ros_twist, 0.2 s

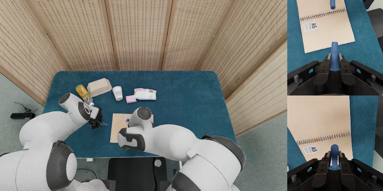R 358 53 112, 5 25 -97, -98 19 0, 17. L 394 246 113, -7 -37 -93, -97 23 -1, 16. Camera 56 -16 1121, 48 -1 -88, 1 -100 2

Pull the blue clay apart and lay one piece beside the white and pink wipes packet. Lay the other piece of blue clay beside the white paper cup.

right_twist: {linear: {x: 0.013, y: -0.024, z: 0.002}, angular: {x: 0.00, y: 0.00, z: 0.00}}
right_gripper: {position: 0.000}
left_twist: {linear: {x: 0.023, y: 0.007, z: 0.010}, angular: {x: 0.00, y: 0.00, z: 0.00}}
left_gripper: {position: 0.000}
